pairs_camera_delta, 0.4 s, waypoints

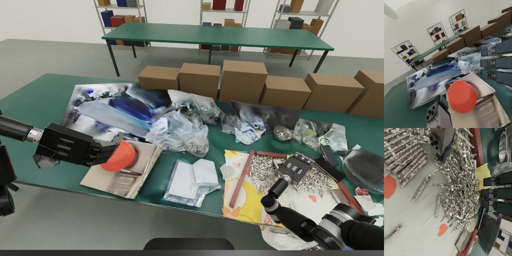R 542 251 962, 14 66 74, -99 12 8, 114, tips -113 -42 144, -163 -175 128, -137 -196 130, -110 -215 123. L -417 51 656, -30 -39 87, 95 -19 24, 114, tips -112 41 144, -161 174 130, -136 197 129, -109 215 122. Base. Camera 884, 1 -72 -70

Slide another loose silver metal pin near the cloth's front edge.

R: position x=-1 y=+3 z=-1 rotation rx=-0.1 ry=+0.5 rz=-0.1 thumb thumb_x=+0 thumb_y=+0 thumb_z=+0 index index_x=+0 index_y=+0 index_z=+0 middle middle_x=+1 middle_y=+1 middle_z=+1 ring ring_x=+1 ring_y=+1 ring_z=+0 | L: position x=+0 y=+0 z=+0 rotation rx=-0.2 ry=-0.3 rz=+0.1 thumb thumb_x=+0 thumb_y=+0 thumb_z=+0 index index_x=+1 index_y=-1 index_z=+0 middle middle_x=+1 middle_y=-1 middle_z=+1 ring ring_x=+0 ring_y=+0 ring_z=+0 | base forward=+0 left=+0 turn_left=+0.0
